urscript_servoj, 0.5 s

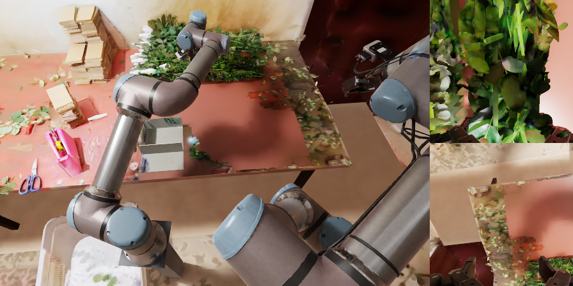R joints 45 -127 110 -93 -71 -40, 367 -360 434, 48 -1 -88, 1 100 0, 87. L joints 73 -25 29 -90 -81 246, 870 223 62, -2 17 -98, -99 -14 0, 86. Camera -180 42 960, 55 3 -83, 5 -100 0
servoj([0.7885, -2.2243, 1.9201, -1.6306, -1.2354, -0.6981]) # right
rq_move(2) # right
servoj([1.2762, -0.4417, 0.5148, -1.5726, -1.4192, 4.2848]) # left
rq_move(5) # left

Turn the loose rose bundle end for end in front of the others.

rq_move(0) # right
servoj([1.2801, -0.4283, 0.4999, -1.5706, -1.4181, 4.2883]) # left
rq_move(52) # left
